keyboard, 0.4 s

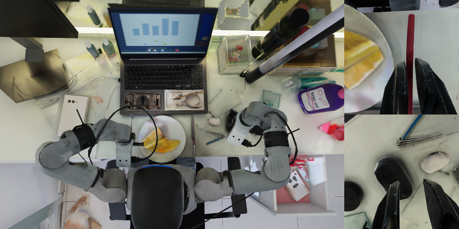R 259 756 42, -8 98 -16, -86 1 50, 23. L -120 793 -24, 2 98 -21, -100 3 2, 7. Camera 863, 5 99 11, 100 -5 0

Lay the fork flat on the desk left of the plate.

L> a3 f30 s8 k3 q2 j2 x7
